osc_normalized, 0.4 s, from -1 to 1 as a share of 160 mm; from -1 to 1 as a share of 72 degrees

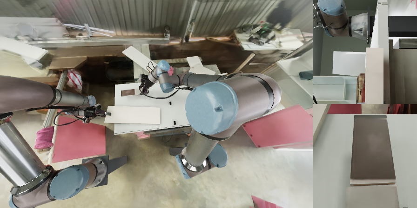R 526 15 82, 0 53 -85, 100 1 1, 60. L 367 273 25, -24 -97 1, 0 -1 -100, 16. Camera 73 4 781, 41 -13 -90, -15 -99 8

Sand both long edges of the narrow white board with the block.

[-0.001, -0.008, 0.004, 0.001, -0.001, 0.003, 0.54, 0.000, -0.002, 0.001, 0.000, 0.000, 0.000, 0.99]
